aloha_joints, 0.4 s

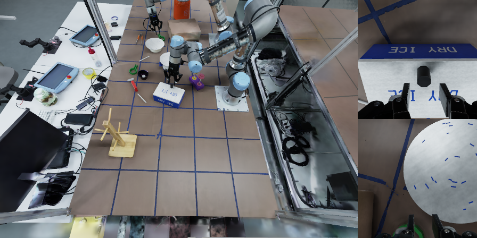R joints 81 -57 76 -94 -79 -115, 648 -286 111, -25 22 -94, 94 27 -18, 26. L joints -85 -94 -120 -49 102 116, 489 344 133, 9 23 -97, -94 34 0, 42. Camera 467 1124 1014, -4 -47 -88, -100 -2 5
[-1.488, -1.642, -2.087, -0.863, 1.780, 2.031, 0.48, 1.418, -0.991, 1.325, -1.642, -1.379, -2.009, 0.30]

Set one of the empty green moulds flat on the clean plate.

[-1.488, -1.642, -2.087, -0.863, 1.780, 2.031, 0.48, 1.351, -1.109, 1.508, -1.876, -1.489, -2.226, 0.30]
